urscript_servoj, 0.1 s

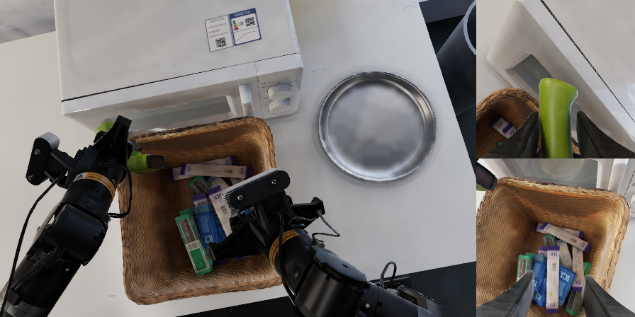R joints 53 67 -65 -15 58 48, 216 -72 291, 51 34 -79, 24 -94 -24, 43. L joints -35 85 -78 32 56 -101, 356 126 288, 69 -2 -72, 56 -63 54, 31. Camera 158 -104 889, 22 6 -97, -16 -98 -10
servoj([0.9170, 1.1736, -1.1378, -0.2575, 1.0042, 0.8371]) # right
rq_move(146) # right
servoj([-0.6171, 1.4885, -1.3554, 0.5630, 0.9761, -1.7667]) # left
rq_move(175) # left

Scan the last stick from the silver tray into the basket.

servoj([0.7671, 1.0684, -1.1066, -0.1422, 1.0643, 0.6149]) # right
rq_move(144) # right
servoj([-0.5124, 1.5751, -1.5280, 0.4762, 1.0017, -1.5918]) # left
rq_move(255) # left
